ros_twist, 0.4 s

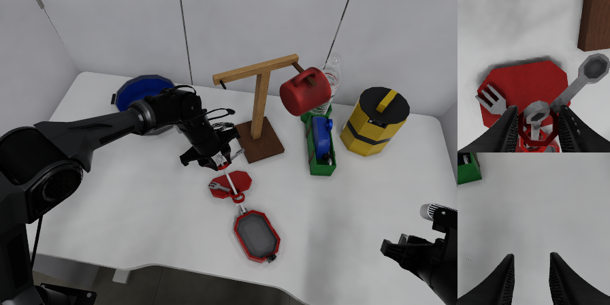R 208 -339 204, 61 -10 -79, -15 -99 0, 25. L 374 36 96, 4 -34 -94, 49 -81 32, 30. Camera 20 -46 716, 52 9 -85, 17 -98 0

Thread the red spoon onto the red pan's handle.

right_twist: {linear: {x: 0.000, y: 0.000, z: 0.000}, angular: {x: 0.00, y: 0.00, z: 0.00}}
right_gripper: {position: 0.026}
left_twist: {linear: {x: -0.056, y: -0.045, z: -0.030}, angular: {x: 0.35, y: -0.23, z: 0.20}}
left_gripper: {position: 0.024}
